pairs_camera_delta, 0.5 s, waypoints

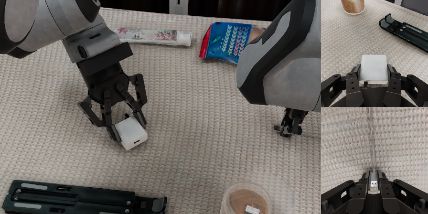R 247 37 1005, -3 57 82, -22 79 -57, 13. L -64 40 1002, 39 90 21, -84 44 -32, 45. Camera 868, 0 -58 -81

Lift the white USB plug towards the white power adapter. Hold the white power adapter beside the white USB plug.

R: position x=-72 y=+1 z=-16 rotation rx=-0.2 ry=-2.9 rz=-6.9 grip=-13 | L: position x=+46 y=-2 z=-14 rotation rx=+0.0 ry=-16.9 rz=-23.7 grip=-40
